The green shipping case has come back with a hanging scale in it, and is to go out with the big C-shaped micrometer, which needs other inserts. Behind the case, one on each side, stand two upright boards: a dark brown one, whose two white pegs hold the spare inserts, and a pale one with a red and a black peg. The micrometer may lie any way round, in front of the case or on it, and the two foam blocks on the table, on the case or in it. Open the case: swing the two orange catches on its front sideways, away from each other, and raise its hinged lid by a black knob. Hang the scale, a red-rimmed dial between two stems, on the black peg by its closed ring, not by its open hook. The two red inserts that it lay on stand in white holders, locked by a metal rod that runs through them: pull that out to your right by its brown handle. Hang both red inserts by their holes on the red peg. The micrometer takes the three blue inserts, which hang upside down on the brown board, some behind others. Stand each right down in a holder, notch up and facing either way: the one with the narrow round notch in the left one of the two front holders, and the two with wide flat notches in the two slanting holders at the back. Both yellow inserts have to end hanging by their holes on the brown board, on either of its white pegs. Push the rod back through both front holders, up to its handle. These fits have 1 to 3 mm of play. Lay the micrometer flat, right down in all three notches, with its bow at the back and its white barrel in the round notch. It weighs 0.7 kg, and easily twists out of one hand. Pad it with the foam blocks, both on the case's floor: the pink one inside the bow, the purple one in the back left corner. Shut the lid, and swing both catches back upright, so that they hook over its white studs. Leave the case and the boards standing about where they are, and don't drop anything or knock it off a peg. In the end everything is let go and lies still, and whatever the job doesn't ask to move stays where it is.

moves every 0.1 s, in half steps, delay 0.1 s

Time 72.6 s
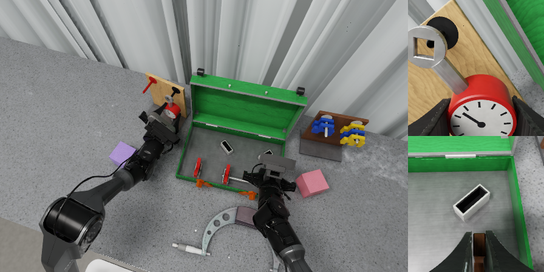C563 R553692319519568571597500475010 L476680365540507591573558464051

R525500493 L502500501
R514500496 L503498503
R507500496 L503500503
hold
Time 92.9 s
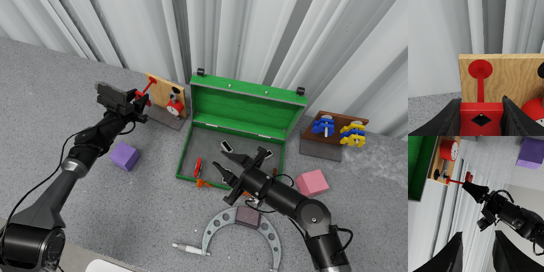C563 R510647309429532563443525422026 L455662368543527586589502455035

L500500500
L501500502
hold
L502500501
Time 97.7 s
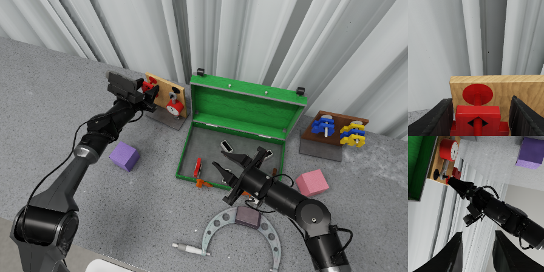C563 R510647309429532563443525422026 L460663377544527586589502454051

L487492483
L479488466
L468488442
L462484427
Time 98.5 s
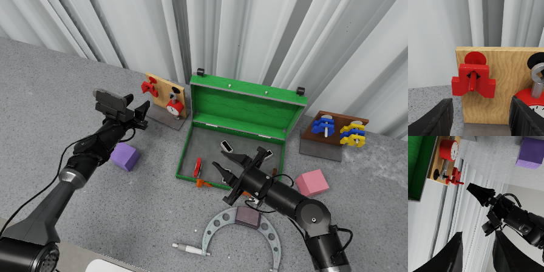C563 R510647309429532563443525422026 L456662360538530587592502460051

L602540384465484507500
L604548383461484510500
L601554382454486514485
L598552385453488519485
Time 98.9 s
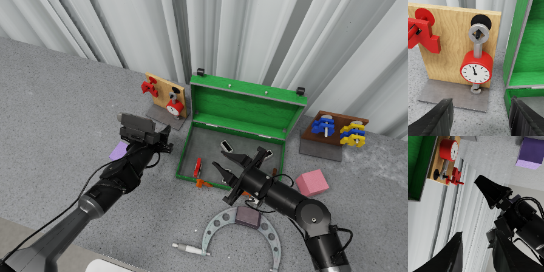C563 R510647309429532563443525422026 L472667340528548583595497470048

L600548386450494522492
L601556390447496525500
L581568416453500527500
L561572442463502524500
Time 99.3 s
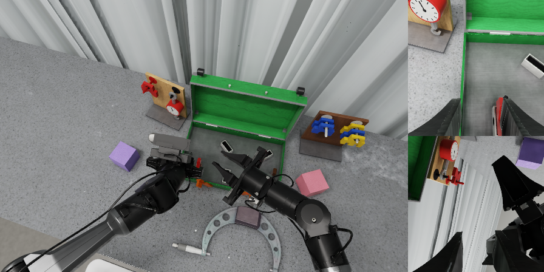C563 R510647309429532563443525422026 L490672319519573566597495477036

L534566481480504520500
L512556507493502514500
L503538518503504512500
L499526519505504509500
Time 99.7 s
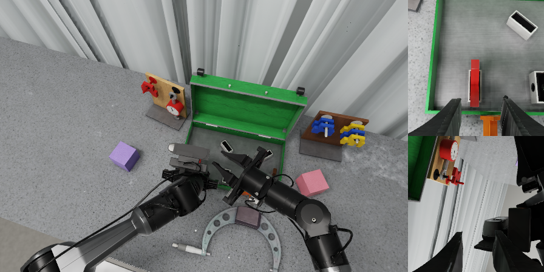C563 R510647309429532563443525422026 L497679312515583554597497477036

L498520517506504507500
L498518517506504507500
L498518517506504507500
L498518517506504509500
L496514516506502507500
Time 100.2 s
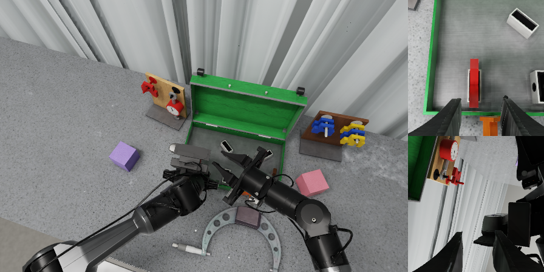C563 R510647309429532563443525422026 L497681313515583554597498477036

L497508511505502505500
L498502507
L499500504
hold
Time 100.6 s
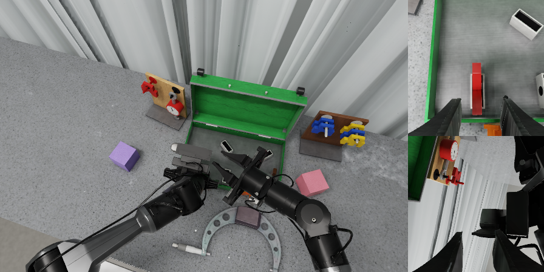C563 R510647309429532563443525422026 L497682314513582556597501475036

hold
hold
hold
L500520506498500501489
L500542515498500501489
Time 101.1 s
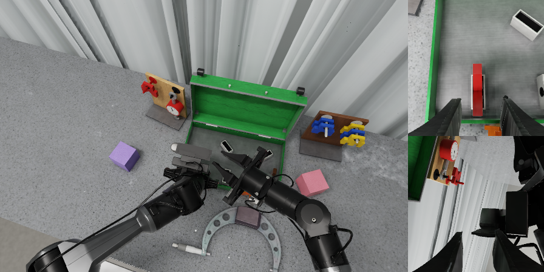C563 R510647309429532563443525422026 L497683315513581556597501475034

L501552518500500500495
L503552518
L504538514
L503526510
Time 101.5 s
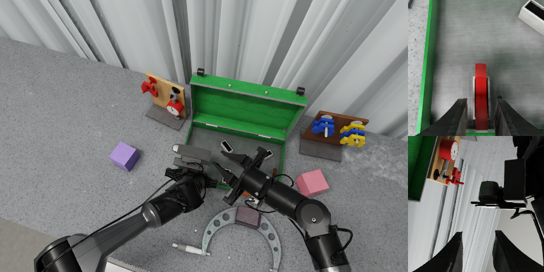C563 R510647309429532563443525422026 L496691317513582556597502476026

L502512506
L500508500
L499506496
L499504496
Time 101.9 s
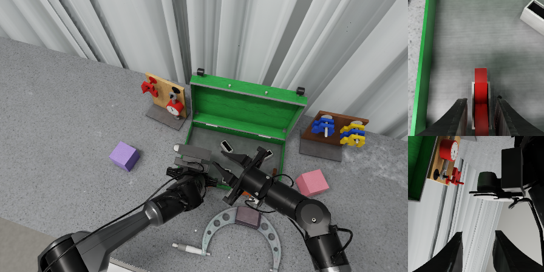C563 R510647309429532563443525422026 L497693319514581557597501475026

L499504496
L499504496
L499504496
L499504496
L499504496
L499502496
L499502496
L497502497
L497502497
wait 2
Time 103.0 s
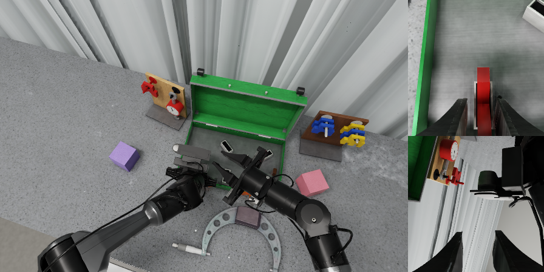C563 R510647309429532563443525422026 L496693319513581557597501476026

hold
R505494478520490480500 L500500500498500501474
R507488457539480461500 L500500500498500501474
R509482442556472446500 L500498500500500500489
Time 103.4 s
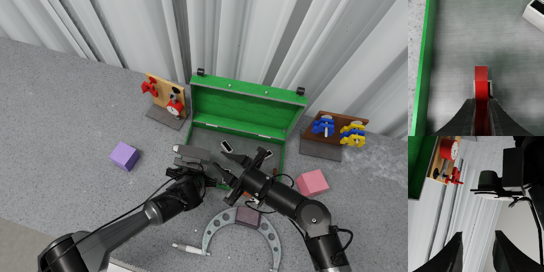C563 R510647308429532563446532422026 L496693319513582556597501476010

R512478435561470440500 L498498501500500500491
R514480434562470438500 L498498501500498500491
R515486438562470438500 L498498501500498500491
R515490440562470438500 L501486502
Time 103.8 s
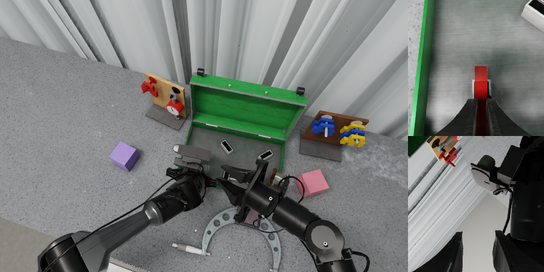C563 R512642297428533561475570433026 L497693319514582556597501475009

R516492444562470438500 L503474505
R517494446562472438500 L503462505
R516496450562472438500 L503452505
R516498452562472438500 L501442502
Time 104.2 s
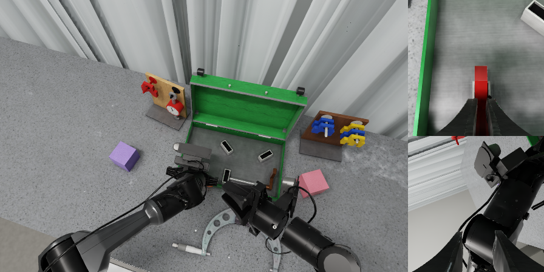C563 R513639288428535560508590458026 L497691319512582556597501477009

R515500455560472438500 L500430500
R513502455561472440500 L501414479514518498491
R511502458561472440500 L502400460524534498491
R510504460560472438500 L507400434539556498491
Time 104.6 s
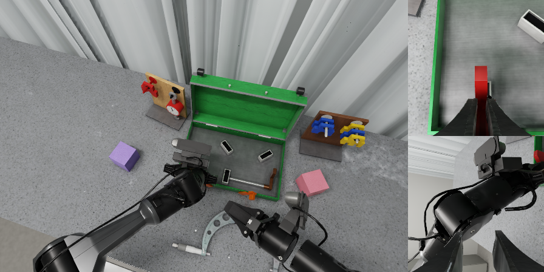C563 R515636277429536561546589502026 L495683317512582555596503474009

R509504463560472438500 L516408419548570500491
R507508463560472438500 L522414413554580500491
R505510465558472439500 L526414412556582500491
R504510468559472441500 L528414412556584500491
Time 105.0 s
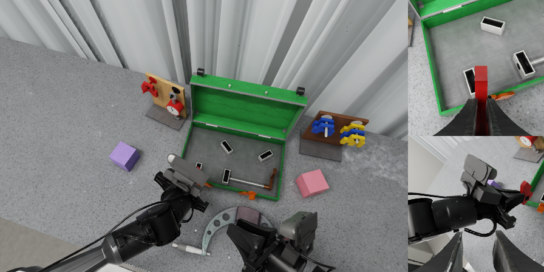C563 R517633268430537562568561541026 L494670302532571563581514443009

R504510470559472441500 L530416409556584500491
R502510470559472441500 L531418405556586500491
R503512472559472441500 L532420402556586500491
R502512475559472443500 L533426406549580499491
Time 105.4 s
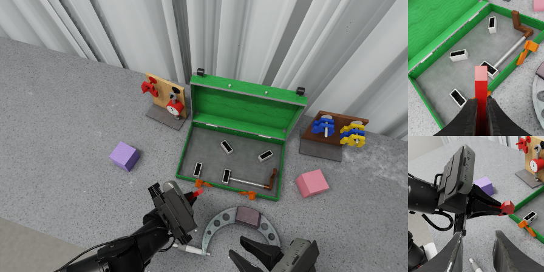C563 R517631260431537562571523566026 L495660289555557561554532422009

R500512475559472443500 L535430412545574496491
R498512478559472443500 L535436420540566494491
R497514480560472445500 L534438427537560490491
R493514483560472445500 L533436431534554489491
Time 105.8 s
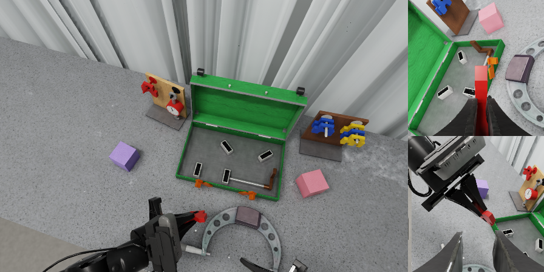C563 R517629251430536562557475578026 L495652275574549546517552416009

R492516486560472445500 L533432435532552487491
R486518502548478456500 L528434441529548486491
R482522517538484465500 L527434445526544487491
R477526537520494480500 L523438463521532484491
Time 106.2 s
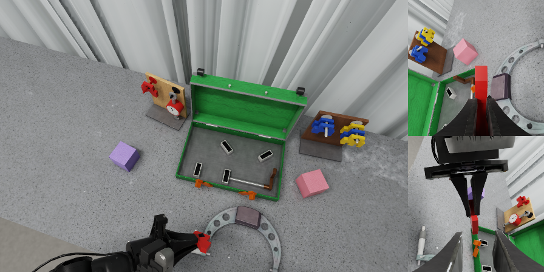C563 R515628242428535560525432569026 L497646261586545524486567427009

R477526554508504492500 L522444473514524484491
R483522554501508498500 L520454490506510484491
R491520550498510501500 L519462503500502485491
R494520549496510499500 L520466511496496485491
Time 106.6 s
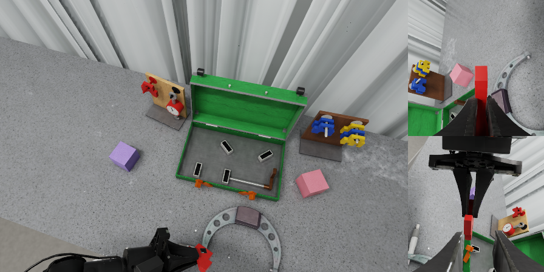C563 R512628242427534559517425564026 L498642255589543514474574438009

R496520547496510501500 L520470513496494485491
R495518545496510501500 L520470513493494483491
R495518545496510501500 L520470513493494483491
R497512536498508501500 L519472516496494485491
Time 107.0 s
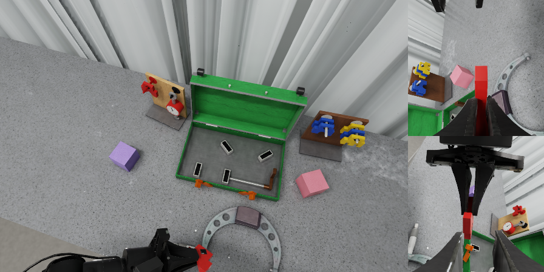C563 R512629244428534560518426564026 L498641254590542513474574437009

R500508523 L516480514497494488491
R500502508 L511492511498496494491
L506498507
hold
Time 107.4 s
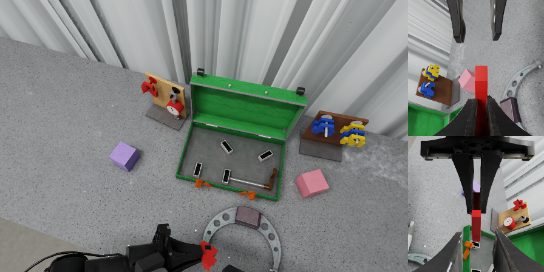C563 R511632248430535562520426565026 L500638256592537515480574436009

hold
hold
hold
R487508512
R473516524498498501500
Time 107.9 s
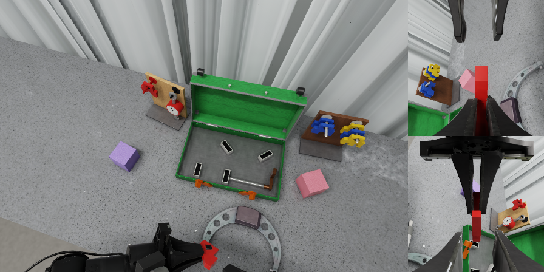C563 R511632249430535562520426565026 L500638256592537515480574436009

R467520532
R467522532
R473514524
R480508518501500502500
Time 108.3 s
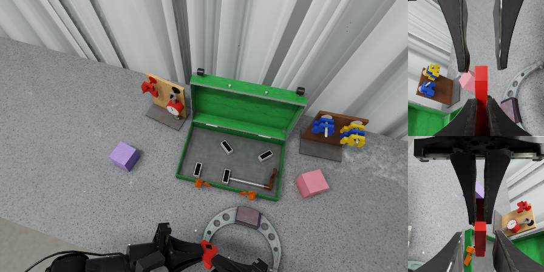C563 R506635253429536561519428566026 L500638256592537515480574436009

R490502509
R497498503
R498496499
R499494496
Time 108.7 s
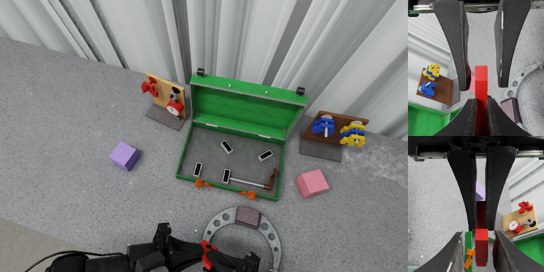C563 R504637255429536561520428566026 L500638256592537515480574436009

R499494498
R499494498
R499494498
R499496498
R499496498
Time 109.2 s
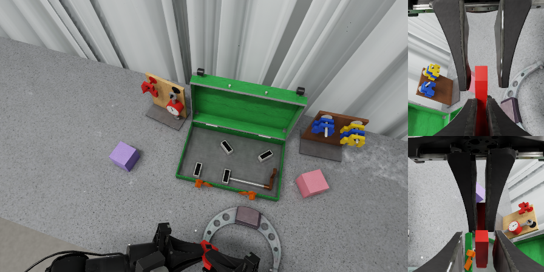C563 R504637255429536560520428566026 L500638256592537515480574436009

R499496498
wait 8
R502498499502500499474
R502498499502500499474
R502498499502500499488
R501500498500500500491
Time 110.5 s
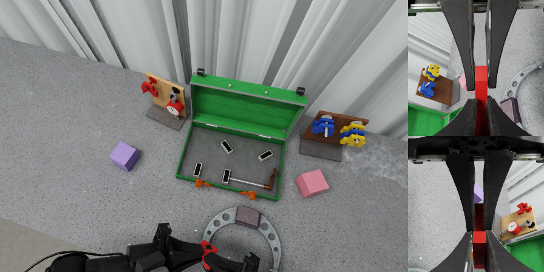C563 R504636255429535561520428566010 L500638256592537515480574436009

R501500498500500500491
R499500498500500500491
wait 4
L500500500500498500517
L500500500500498500517
L500500500500498500512
R501506502
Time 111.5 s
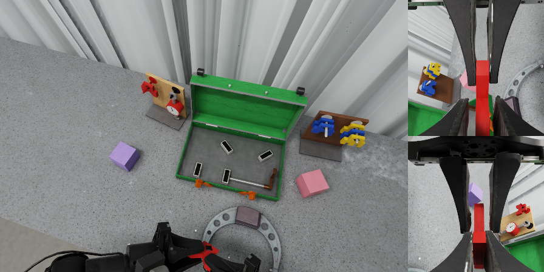C563 R504635255429535561520427565010 L500638257591537516481574435024

R501506504
R501506504
R501504502
R501502502
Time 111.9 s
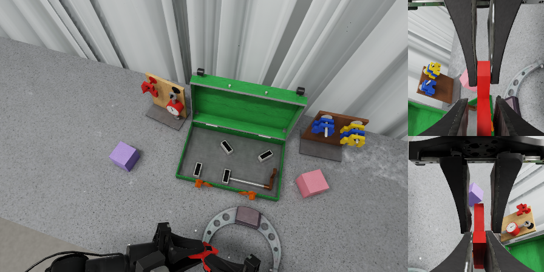C563 R504636254429535561520427565010 L500638256591537516481574435025

R499502502
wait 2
R502504514478510518492 L472490497
R503506526457522534492 L444480492
R503508534441530549492 L432482508489486497526
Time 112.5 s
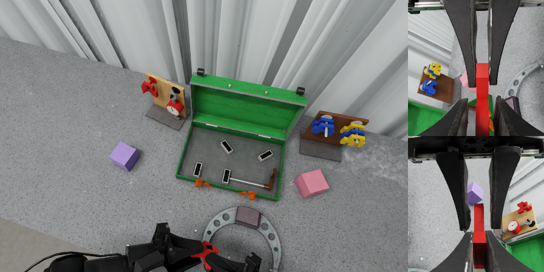C563 R504637256429536561525432569010 L498637256592537516482574435025

R502504537436532554492 L433490522476472494526
R503500536437534558492 L454506545461456487513
R503498536437536558492 L473524561457448485500
R504498538437536560492 L484530573456446476500
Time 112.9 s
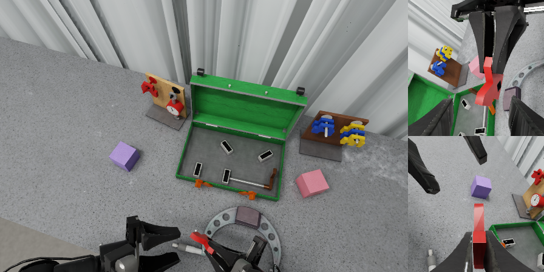C563 R505640262431538561553470579010 L489634261590534527498566425050

R504498538439536560492 L491524575461446469500
R506498540439536560492 L493520574465450464500
R506498540439536560492 L495520576467454461500
R506500540442536561492 L495522584467460453500
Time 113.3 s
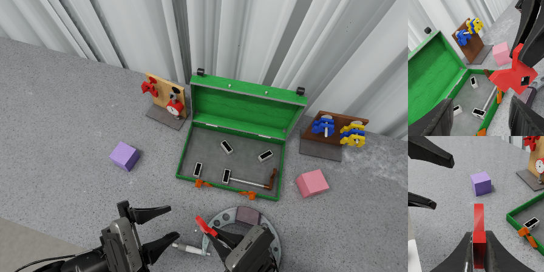C563 R506643268433539563572516567009 L486637272584527547534542416050

R506500540442536561492 L495524590465462447500
R507500542442536561492 L493528599464466441500
R509500541442534561492 L494528601460470436500
R509502541444534562492 L492520581467480447500
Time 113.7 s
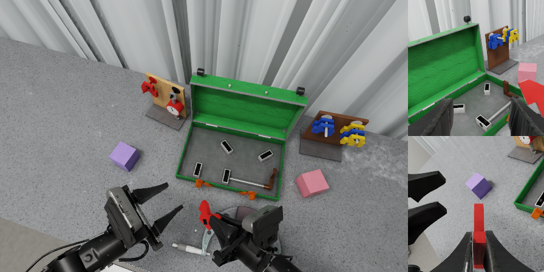C563 R508646276434540564572559537009 L486642287578515561561508421050

R506502540444534562492 L495510557475492461500
R504500540444534562492 L499510552475500467500
R503498541446534562492 L503516557469502469500
R503498541447534564492 L510518561468504471500
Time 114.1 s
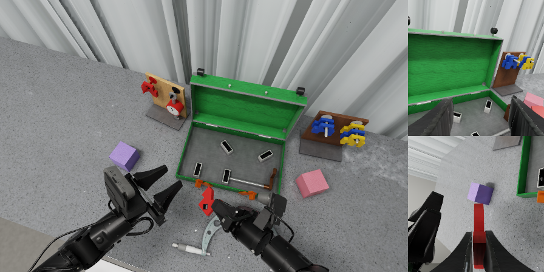C563 R509650283435540565555583503009 L484644297575507566566479428050

R501496541447534564492 L514512560469504475500
R496494540447534566492 L519504547481504484500
R494490539449532565492 L519500534494502493500
R489488538450530567492 L511498520
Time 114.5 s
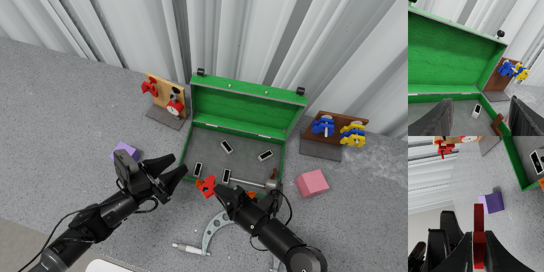C563 R510653292437540567521591465009 L487647307577507563559455433050

R487484539452530567492 L501494512
R481480538452528569492 L494492508504496501500
R478476535452528569492 L491492506504496501500
R471472532453526571492 L491492505505496503500
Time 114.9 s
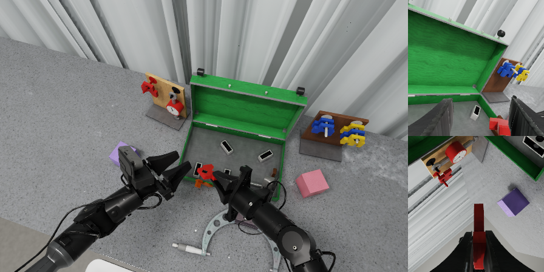C563 R508657303438538569474573437009 L489648309578507562558454433050

R467468532453524571492 L493492504
R463462524458520567492 L495494503
R461460517463516562492 L493496504
R464456503474510548492 L494498502
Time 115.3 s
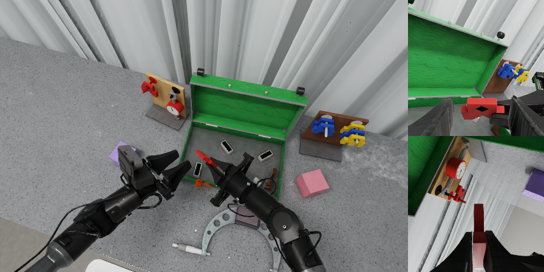C563 R505658312439535571440538430009 L489647309578507563559456432050

R468454496481504538492 L496498501
R473450484494498524492
R477450477502494514492 L498496499
R478448473506492507492 L498496499
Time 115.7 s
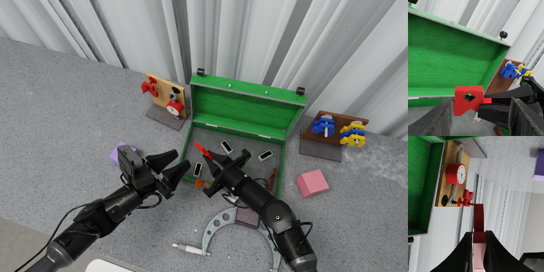C563 R503659316439534572429517432009 L489648310577507563560456433050

R480450470505490505492
R480450470505490505492
R482452470507488502492
R482458472507490502492
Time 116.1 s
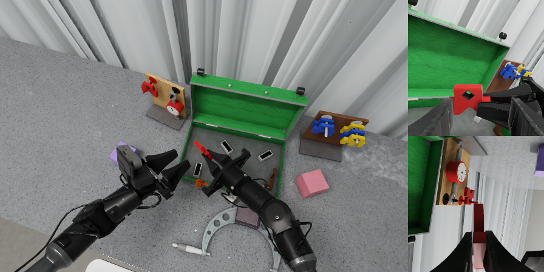C563 R502657316439533572428515432009 L488647310577507564560456433050

R488468476506492500492
R492482486504494499492
R497496495
hold
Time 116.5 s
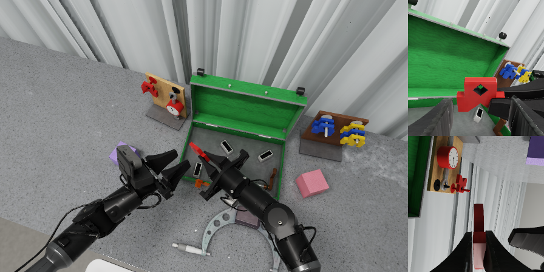C563 R500652313436530570431516430009 L488647309577507563559456433050

hold
R502502501
hold
hold
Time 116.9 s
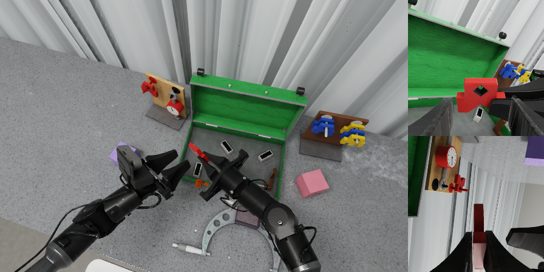C563 R500652313435530570432517429009 L489647309577507563559456433050

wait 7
L516498514499500498500
L532498527501500496500
L540500535
L543504536
L536504526501500498500
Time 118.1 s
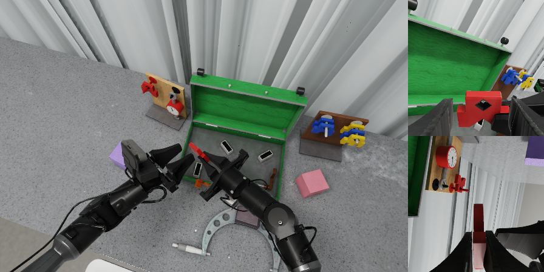C563 R500652313435530570432517429010 L492646314576506564560456433050

L530502519
L519502509
L513500503
L510500499
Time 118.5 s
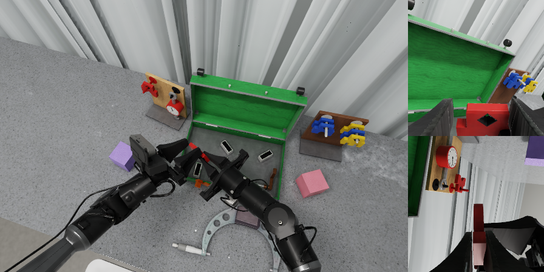C563 R500652313435530570431517429010 L495647317576505565560455434050

L510500497
L510500497
L510500497
L508498498
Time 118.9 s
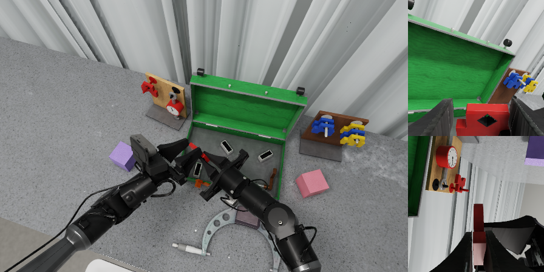C563 R500652313435530570431517429010 L495647317576505565560455434050

L504496499
L501496498
hold
hold
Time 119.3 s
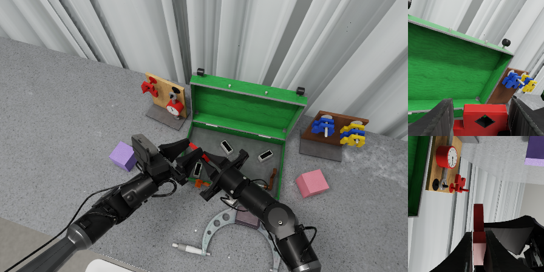C563 R500652313435530570431517429010 L496647317576505565560455433050

hold
hold
L500500500500500500469
L500500500500500500469
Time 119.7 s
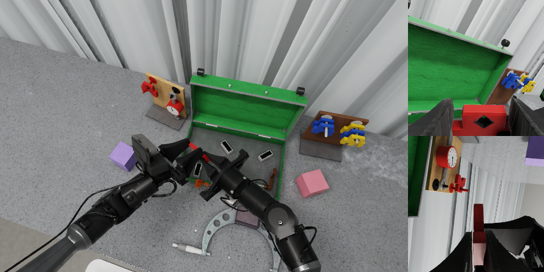C563 R500652313435530570431517429010 L496647317576504564559455433044

L500500500500500500482
L498502501500500500485
L499502502500500500485
L498502501500500500485
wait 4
R500500500500500500518
R500500500500500500518
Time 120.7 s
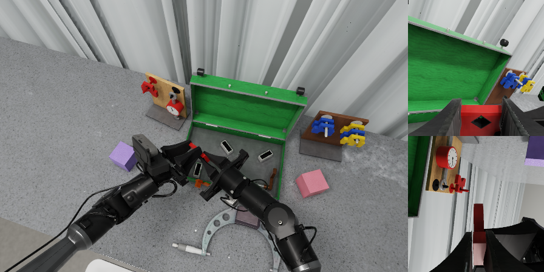C563 R500652313435530570431517429010 L497646317577504564559455433035

R500500500500500500512
hold
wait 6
R520492480 L464510535501492512490
R539484459 L428520565504484524490
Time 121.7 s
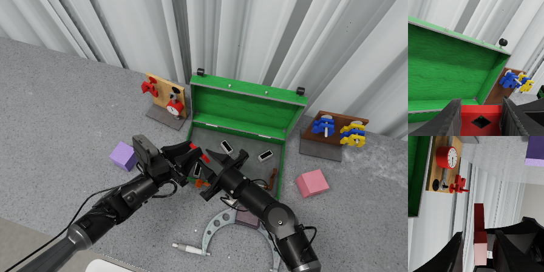C563 R501652313435530570431517429026 L496647317577504564559456432035

R562484454510502485526 L401528588506478531490
R576488459523502469526 L393532597507476535490
R580502483536502447514 L390532600507476535490
R584516505542502431500 L390532600507474535490
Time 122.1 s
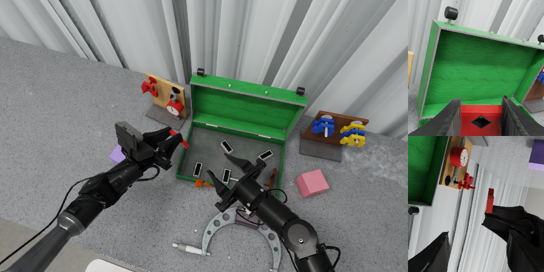C563 R511649306439531573432528432051 L481651330569513571571469437035

R586524521543504422500 L387530598507474533490
R590526526544506418500 L387528598509474533490
R590524528541504414500 L388526600509474535490
R592524527541504413500 L389524604509474535490
